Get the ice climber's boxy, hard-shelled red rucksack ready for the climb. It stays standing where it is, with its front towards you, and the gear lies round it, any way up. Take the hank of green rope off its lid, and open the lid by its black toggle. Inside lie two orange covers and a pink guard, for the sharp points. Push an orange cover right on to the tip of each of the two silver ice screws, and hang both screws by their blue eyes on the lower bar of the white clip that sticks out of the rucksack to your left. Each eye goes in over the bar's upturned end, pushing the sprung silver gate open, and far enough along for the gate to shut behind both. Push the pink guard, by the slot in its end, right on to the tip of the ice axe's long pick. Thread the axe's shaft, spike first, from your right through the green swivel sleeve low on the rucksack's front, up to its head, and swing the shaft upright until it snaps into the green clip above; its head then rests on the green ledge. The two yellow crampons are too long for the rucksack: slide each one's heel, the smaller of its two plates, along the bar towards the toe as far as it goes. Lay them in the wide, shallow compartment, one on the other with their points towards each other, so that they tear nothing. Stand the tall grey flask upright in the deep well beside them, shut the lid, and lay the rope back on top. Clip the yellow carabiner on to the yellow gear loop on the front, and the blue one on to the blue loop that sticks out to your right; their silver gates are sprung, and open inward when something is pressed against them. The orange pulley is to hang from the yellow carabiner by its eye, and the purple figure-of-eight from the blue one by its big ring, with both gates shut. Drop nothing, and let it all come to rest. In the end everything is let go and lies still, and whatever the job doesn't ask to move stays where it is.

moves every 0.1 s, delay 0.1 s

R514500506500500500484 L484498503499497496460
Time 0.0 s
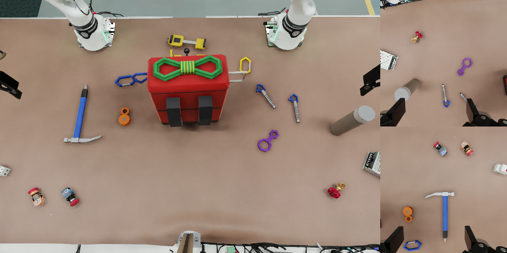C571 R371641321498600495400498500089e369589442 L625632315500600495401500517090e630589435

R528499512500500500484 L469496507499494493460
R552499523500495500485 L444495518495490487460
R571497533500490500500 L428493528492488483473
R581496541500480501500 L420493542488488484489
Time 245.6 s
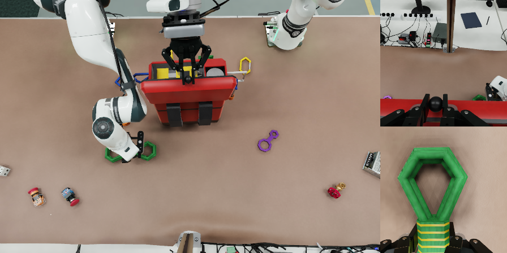C571 R432757308500600500505500400045e411628408 L501636337504579439400501494023e600594440

L496506571
L496515568
L496522566
L497530562
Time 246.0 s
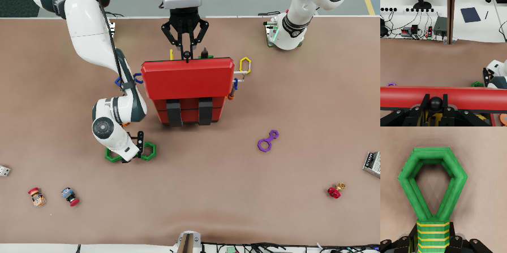C571 R432756308500600500505500400045e411628408 L500639357505579439400501494023e606590447

L497536558
L497543551
L497547545
R501490499 L498549537
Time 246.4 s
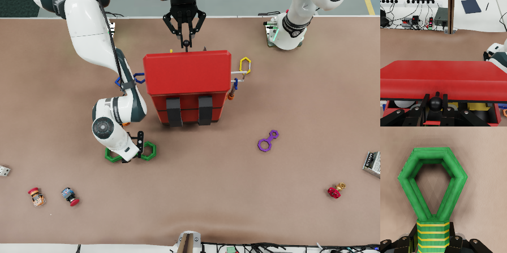C571 R432756308500600500505500400045e411628408 L499651374505579439400501493023e609588452

R501480499 L498550530499503502490
R501465500 L499542521499503502490
R500454503 L499535514500503502490
R500434505 L500523507
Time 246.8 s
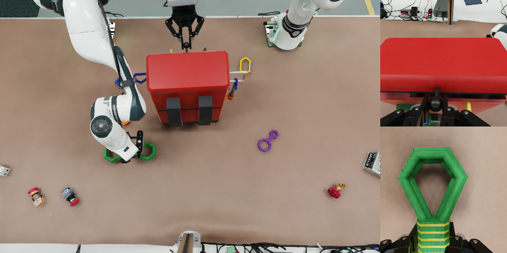C571 R432751307501600499505499400045e410625410 L499664382505579438400501494023e609588454

R499419507 L500516504
R498408509 L500512502
R499403510501502502490 L500512502
R501403511501502503490 L500513502
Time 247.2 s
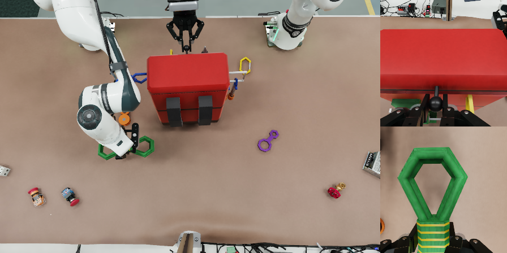C571 R434724308502600499506499400045e406614417 L499669383503579439400500495023e609588454

R503405511501502503490e476469520 L500514502
R506408510500502504490e479476517 L500512502
R509409508500502504490 L500508501
R513410509499502503490 L500505500500501500523
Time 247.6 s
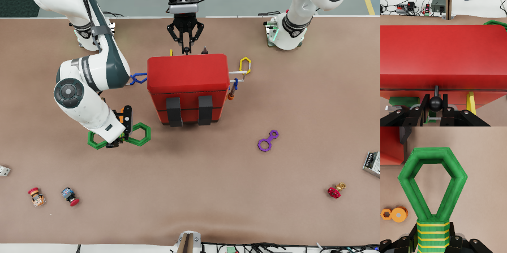C571 R436695312503600501506501400045e400605424 L499672384503579438400500495023e609588453

R515411510499502504490 L500503500500501500523
R519412513499503504490 L500503500500501500523
R523413515498503505490 L500503500500500500515
R530417519498503505490 L499492508
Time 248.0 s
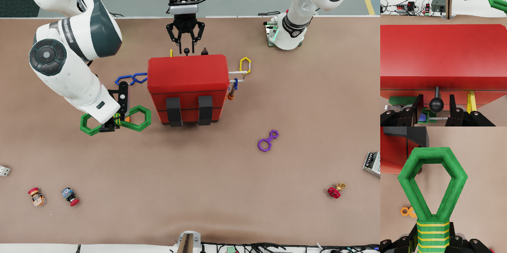C571 R442667318504600502507502400045e397601427 L499673384503579438400500495046e609588454

R534420521498503505490 L498481515
R541428527498503505490 L507478524507501499481
R547435530497503505490 L516477530514502499481
R557453534497503505490 L540493537523503498482
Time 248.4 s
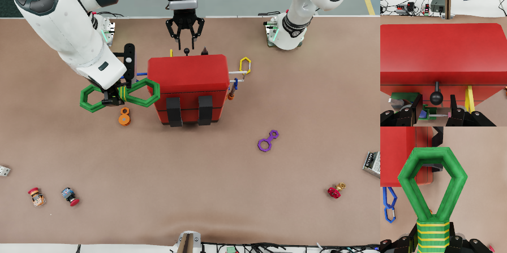C571 R453645328505600503508502400045e398601429 L499670388503580439400500496037e611588455

R564467537497504505490 L560508541529505497500
R570490540497504505490 L576527540529505497500
R573505542497504505490 L584538538527505498500
R571524542498504504490 L582547537525505501500
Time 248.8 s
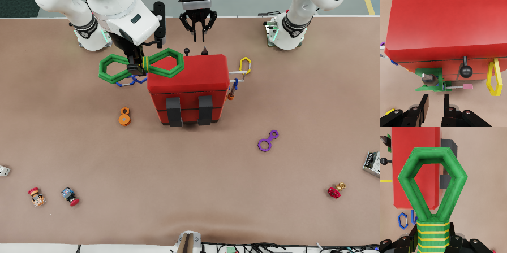C571 R475634345503600502508502400045e406604430 L517674399507593464400507500027e623585460

R567536542498504504490 L578552537524505502500
R556548534497504503490 L574556535523505503500
R547556528497504502490e505495516 L570557534522505504500
R529555518497504503490e498492513 L564560532521505505500
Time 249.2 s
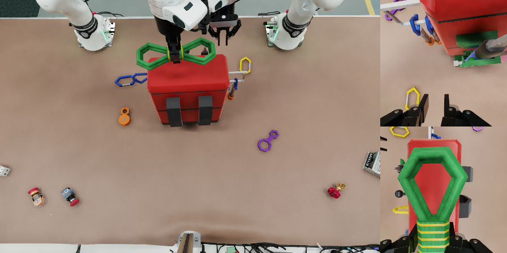C571 R496646359502600501508501400045e412606435 L541692408508599486401509505027e636585465

R515549512498504502490 L559562531521505506500
R501529504499504501490 L553566530521504506500
R493511499498504501490 L548569528522504506500
R491499496498504501490 L537570524521503506500
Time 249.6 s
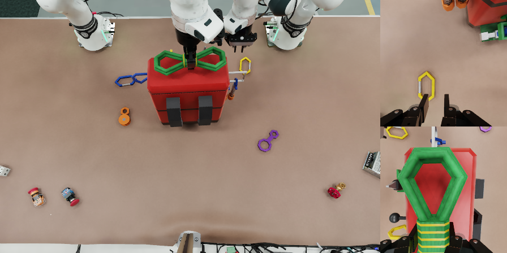C571 R502659363500600502508502400045e413605437 L560713416508600506401507512027e641585465

R493495496497503500490 L527570519521503506500
R495496495497503501490 L513563512516502504500
R496499495497503501490 L503556507511501503500
R498500496498503501490 L495537502507501502500
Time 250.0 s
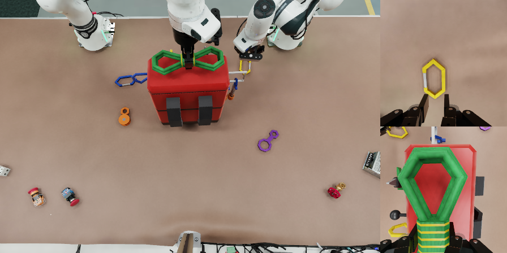C571 R500658362500600501507501400045e411604438 L570732421505597522401502515027e635585459

R499501496 L491521500504500501500
R500501497 L489507498503500502500
R500500498 L487499496502499503500
L487497496502499504500
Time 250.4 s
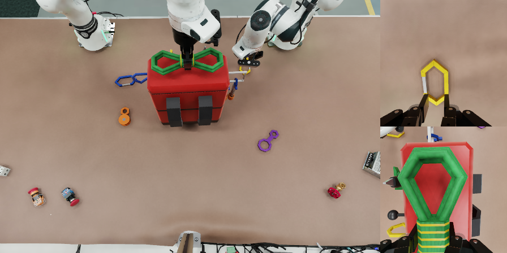C571 R500658362500600500505500400045e411603438 L570738422507597524401503516027e628585454

L489497497502499504500
L492498498502499503500
L495500498
L498501499
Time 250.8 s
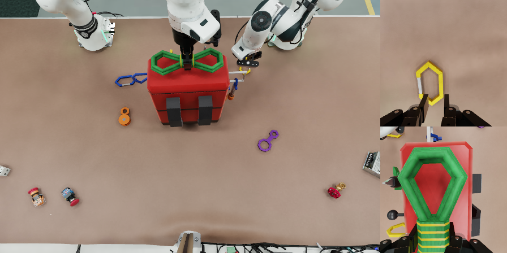C571 R500658362500600500505500400045e411603438 L568737421504597525401500515027e627585454

hold
hold
hold
hold
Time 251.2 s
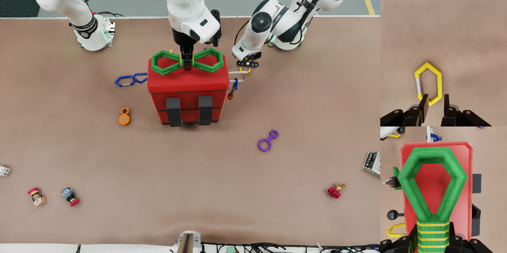C571 R500658362500600500505500400045e411603438 L567738421504597526401500515027e627585454

hold
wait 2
R501506499
R501512499
R501518499499500499490
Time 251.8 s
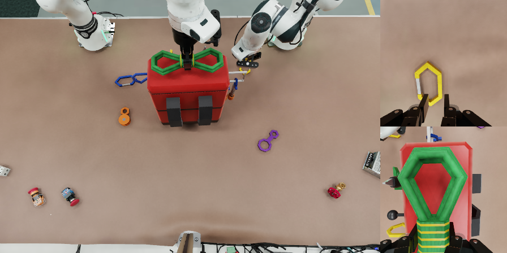C571 R500658361500600500505500400045e411603438 L567738421504597526401500515027e626585453

R500523500
R499522502
R496518504
R496513505
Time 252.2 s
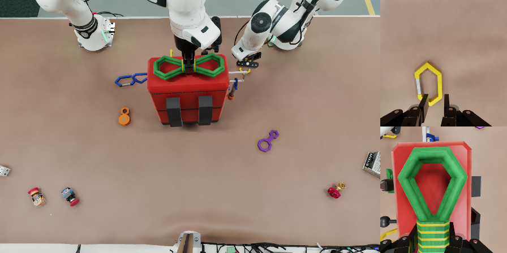C571 R501664360501600499505499400045e411603438 L567738421504597526401500515027e626585453

R495511505
R495507505
R495504505
R495502505
